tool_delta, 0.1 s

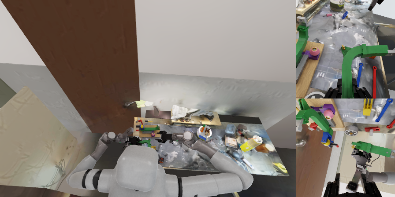R 97 971 444, -78 56 28, -22 18 -96, 44. L -42 1088 442, 89 45 2, 11 -18 -98, 20. Camera 1193, 2 76 65, 100 -2 0

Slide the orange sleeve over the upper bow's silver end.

R510513498501500502501 L500500500500500500487
